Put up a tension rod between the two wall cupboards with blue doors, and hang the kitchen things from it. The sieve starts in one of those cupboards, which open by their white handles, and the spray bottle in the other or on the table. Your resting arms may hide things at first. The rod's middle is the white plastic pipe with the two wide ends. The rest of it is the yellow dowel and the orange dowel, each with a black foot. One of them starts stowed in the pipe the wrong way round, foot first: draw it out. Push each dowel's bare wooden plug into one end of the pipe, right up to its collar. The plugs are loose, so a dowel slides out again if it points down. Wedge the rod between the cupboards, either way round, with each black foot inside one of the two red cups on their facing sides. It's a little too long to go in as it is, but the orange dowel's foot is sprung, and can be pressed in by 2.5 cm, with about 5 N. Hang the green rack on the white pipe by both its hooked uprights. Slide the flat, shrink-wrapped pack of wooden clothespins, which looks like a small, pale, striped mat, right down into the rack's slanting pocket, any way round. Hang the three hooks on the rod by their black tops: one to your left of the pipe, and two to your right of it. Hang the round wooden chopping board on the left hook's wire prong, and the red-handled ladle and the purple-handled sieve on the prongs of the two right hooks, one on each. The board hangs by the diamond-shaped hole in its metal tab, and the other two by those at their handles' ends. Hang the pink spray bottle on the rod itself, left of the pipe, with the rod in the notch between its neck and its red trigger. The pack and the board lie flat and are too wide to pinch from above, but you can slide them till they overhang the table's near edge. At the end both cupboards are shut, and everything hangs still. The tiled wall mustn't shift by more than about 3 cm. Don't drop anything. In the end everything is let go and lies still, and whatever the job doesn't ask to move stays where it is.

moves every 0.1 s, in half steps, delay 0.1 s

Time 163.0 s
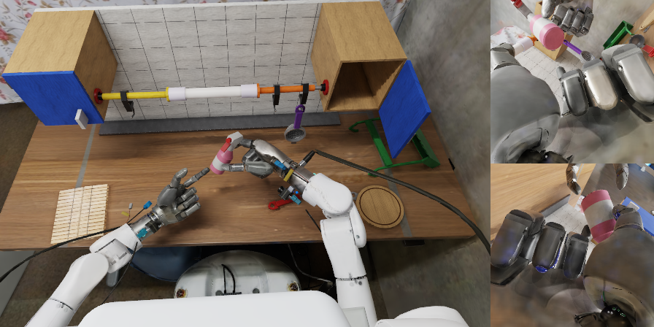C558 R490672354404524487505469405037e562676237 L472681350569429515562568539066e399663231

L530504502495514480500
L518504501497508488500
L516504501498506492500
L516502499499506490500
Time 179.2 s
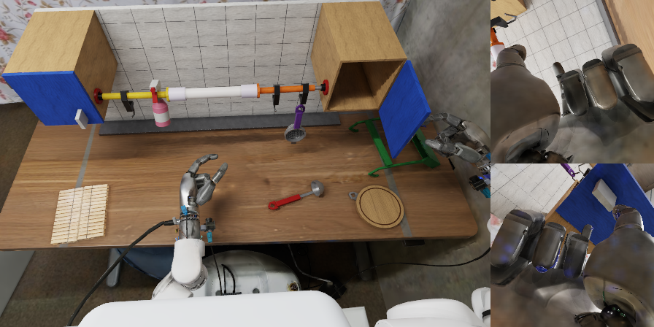C558 R610651360400500503497500400038e615644264 L487684360580495560447541574041e428672221

L531516490496504538500
L533516490496506538500
L535514490494508538500
L537514490490510536500
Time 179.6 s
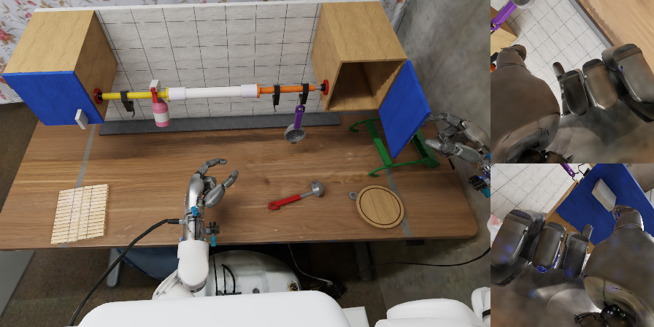C558 R610651360400500502498500400038e615644264 L493689358580520557440527575041e425672222

L539512490490512534500
L541512490488512535500
L541512490488512535500
L543508490488512533500
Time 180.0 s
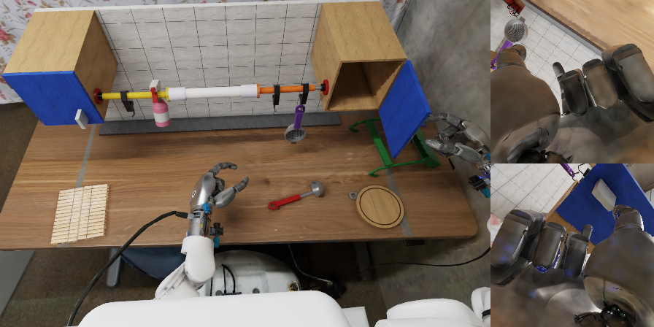C558 R610651360400500502498500400038e615644264 L501694356574548546440517578041e423673226

L543512490488512533500
Re506490500 L545510490488512533500
Re506490500 L547512490486514533500
R496508500 L547512490486514533500
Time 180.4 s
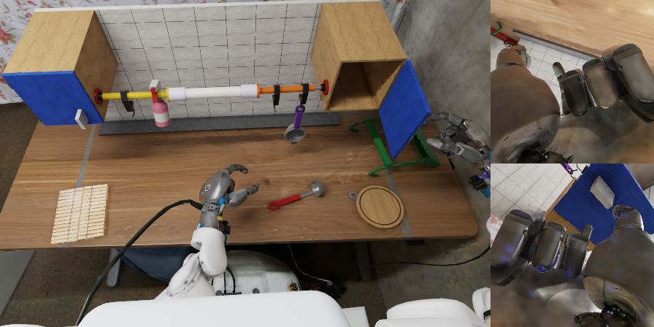C558 R609651360400500502498500400038e615644264 L508698354562570535443510582041e424674238

L547510490488514533500
R504496502 L551510489488514533500
R502498500 L549514488488514535500e541492602
L549516488488514535500e563496563
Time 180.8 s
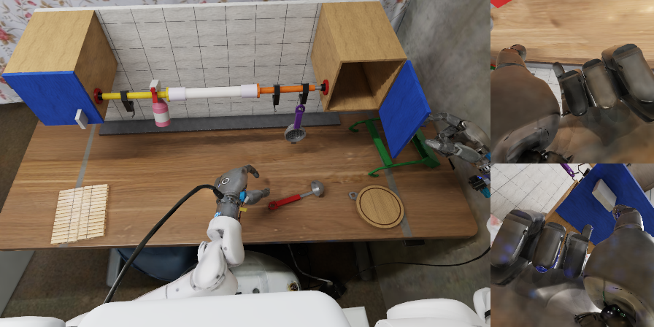C558 R609651360400500502498500400038e615643264 L516700353544586524448503585041e430674256

L549526484484514535500
L541540486484512537500
L536538494486512537500e564486545
L532540498486512533500
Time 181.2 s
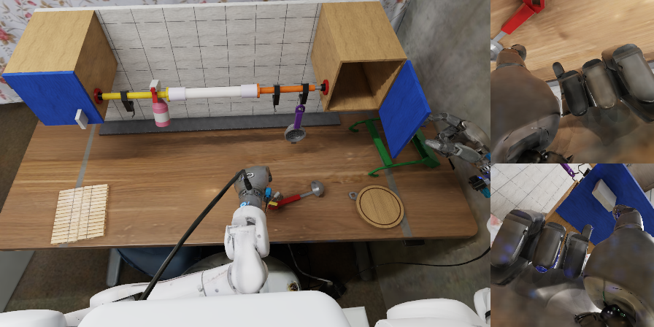C558 R610651360400500502498500400038e615643264 L525705351523597511456500590041e442672267

L524538499486508529500
L516528505491506524500e550496493
L510514503497504512500e534506470
L502520498495500510500
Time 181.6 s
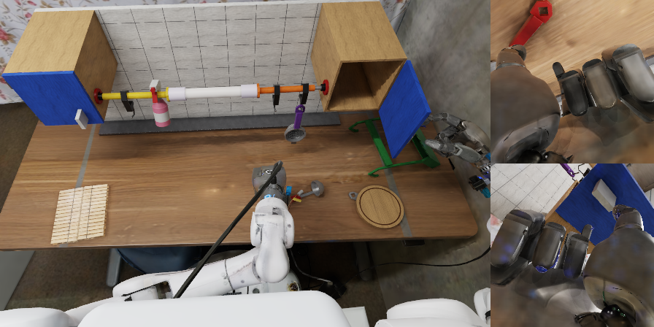C558 R609651360400500502498500400038e615643264 L530710351508600505461499592041e452671269

L502520500493500512500
L508516502493504512500e531500480
L506512504497504510500e532502470
L504518498493500510500
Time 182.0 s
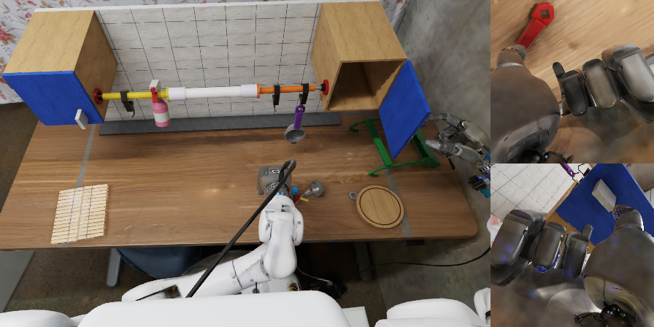C558 R609651360400500502498500400038e615643264 L532712351500600502464498593041e457670267

L502520498493500510500
L504512502498502508500
L500506502e513500489
Le509502486
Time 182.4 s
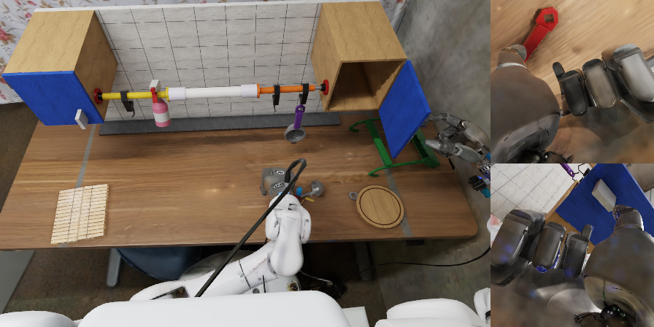C558 R609651360400500502498500400038e615643264 L533715352494600500465498594041e461670265

L498504498
L496504500
hold
hold
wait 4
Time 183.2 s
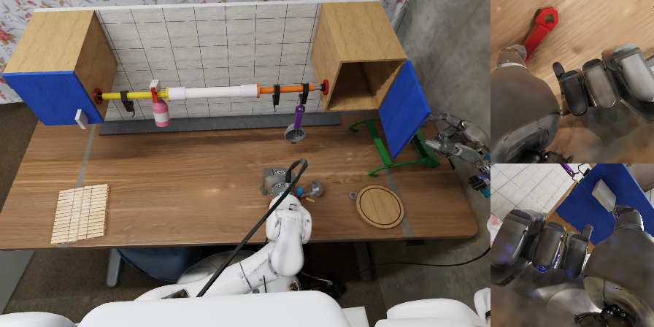C558 R609651360400500502498500400038e615643264 L532715351495600500465499593041e461670264

R474500501 L496524498
R450500499 L494548498502500502500
R444504493 L492556494
R454506492 L494546492
R468502494 L498528496
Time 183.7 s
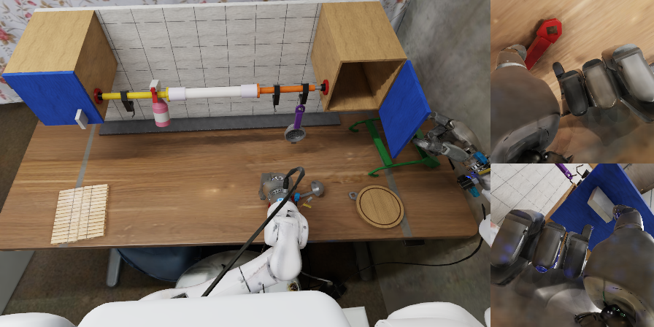C558 R602651360400500503497500400038e617642258 L531723351494600501464497593041e461671262

R478502497 L498520498
R490500499 L500510500
hold
R500500500500500500469 L502500498500500502460
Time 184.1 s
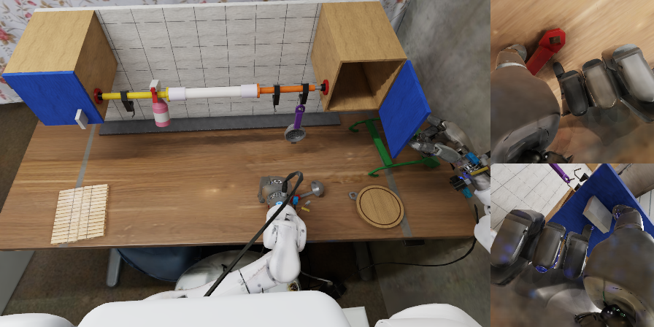C558 R598651360400500502498500400038e618642256 L531727351494600501465497593041e461671261

R500500500500500500469 L502498498500500502460
R500500500500500500493 L502498498500500500489
R502504504 L502498500500500500489
R502504504 L502498500500502500489
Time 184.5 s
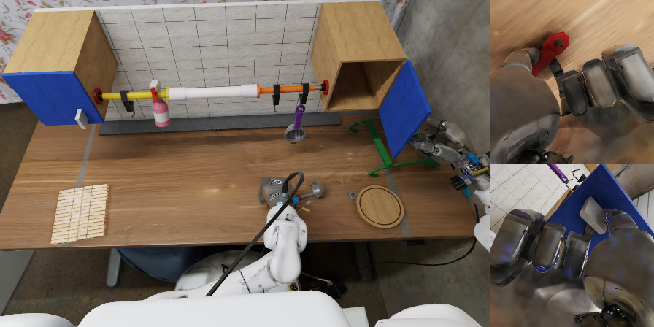C558 R598650359400500502498501400009e618641256 L531727351493600500464497593013e461671261

R502504504
R502504504 L500478502
R502504504 L500464502
R502504504 L502466504
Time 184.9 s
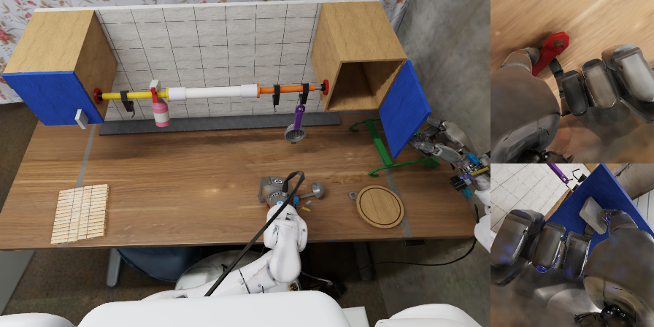C558 R598650359400500502498501400009e618641256 L531724350493600500465498594013e461671262

R502504504 L502474502
R502504504 L500476500
R502504504 L502474502e506500492
R502504504 L502480500e507500488
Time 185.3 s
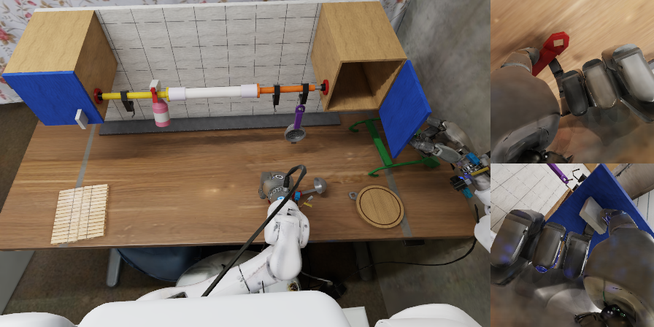C558 R598650359400500502498501400009e618641256 L531719351493600501465497594013e461671263

R502504504 L500486496
R502504504 L498486498
R502504504 L500484500
R502504504 L500486502
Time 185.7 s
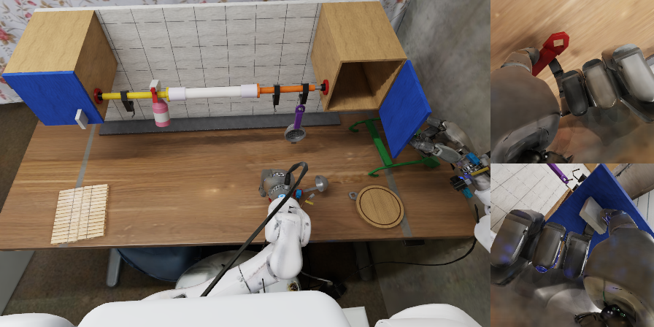C558 R598650359400500502498501400009e618641256 L531715350493600500465497594013e462671261

R502504504 L500490502e511500485
R502504504 L500494502e509500484
R502504504
R502504504
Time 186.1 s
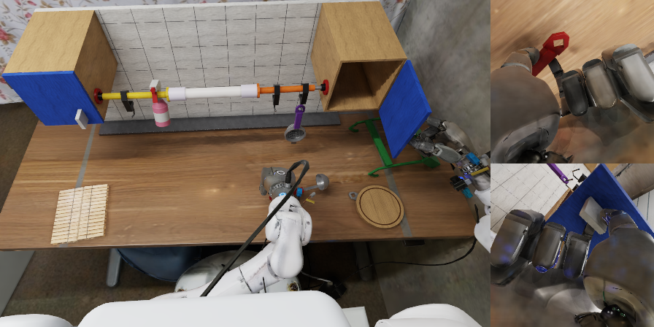C558 R598650359400500502498501400009e618641256 L531714351493600501465497594013e462671260

R502504504
R502504504
R502504504
R502504504
R502504504
R502504504
R502504504
R502504504
R502504504
R502504504
R502504504 L497478510505510510490
R502504504 L495454518511522523490
R502504504 L495436526515526527490
R502504504 L497436526515528525490e487500513
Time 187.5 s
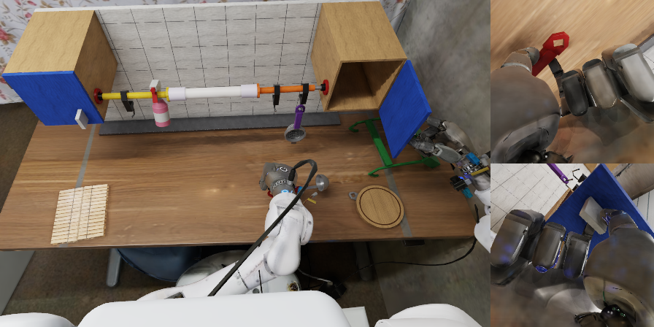C558 R598650359400500502498501400009e618642256 L530708353480598507477489597013e459671263

R482504503498518500493 L499440524515528525490e490502505
R462504502498534500493 L495446520511526525490
R500500500500500500493 L500500500500500500490
R500500500 L500500500500500500490
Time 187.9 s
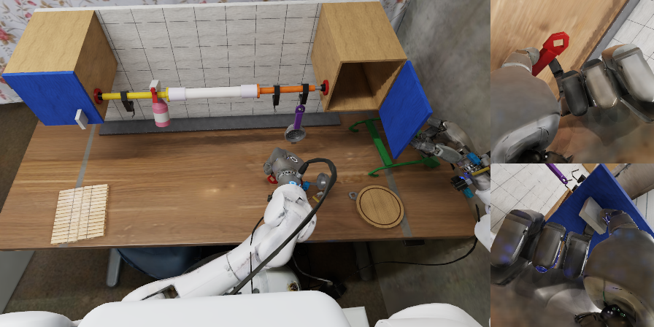C558 R598650359400500501499501400009e617642256 L529699356470594517493480598013e457671266

L498508492498506508490
L498492506
L502494504
hold
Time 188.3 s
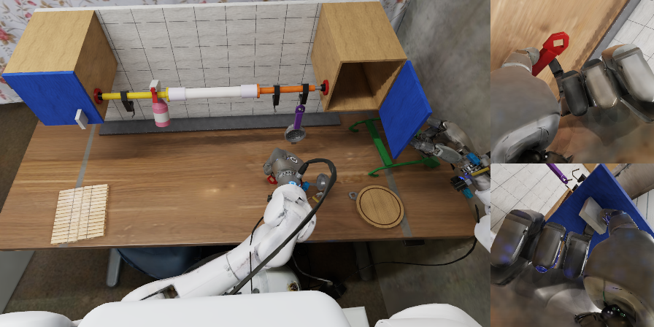C558 R598650359400500501499501400009e618640254 L529700356468593516495481598013e456671267

hold
R480500499500514500506 L499474510505510510490
R460500496498530500500 L497452518511520521490
R450502497496538504500 L497438524515526523490e487498515
R448502501496538504500 L497440522513526523490e492498508
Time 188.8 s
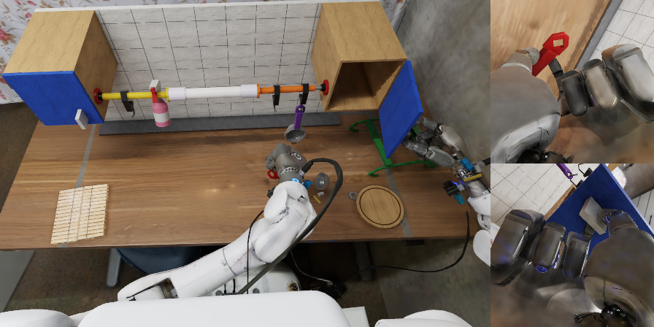C558 R593650359401501515485502401009e621636246 L529695358461589524507477597013e454670270

R450502505496540504500 L493448520511524523490
R451502510496542502500e502480432 L491450522513524525490
R453500516498542502500e491504433 L491452524515524525490e485494519
R459498518498540504500 L495454522513526525490e491496512
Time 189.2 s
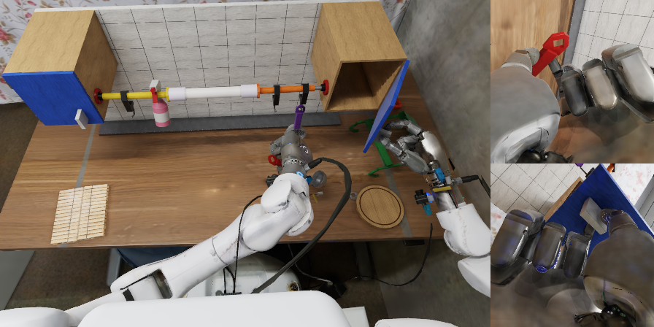C558 R581650361411500546454502411009e623629233 L527683362451577542532471590013e450669275

R461500522498538504500 L495462522511524523490
R459500526498540502500 L493462526513524523490
R460500532500540502500 L491464526513524525490
R462502536500538502500 L493466524515524525490e483490521
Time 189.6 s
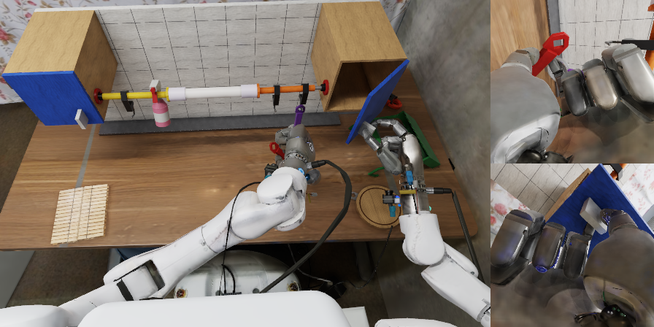C558 R574650366427500569431501427009e619635228 L526677366448564556553473581013e446667279

R464502540498538502500e449592509 L495466524515526525490e485492515
R466502544498540502500e429612512 L493474520511524523490
R472500547500540506500 L489474523513524523490
R473502549500540506500 L491472526513524525490
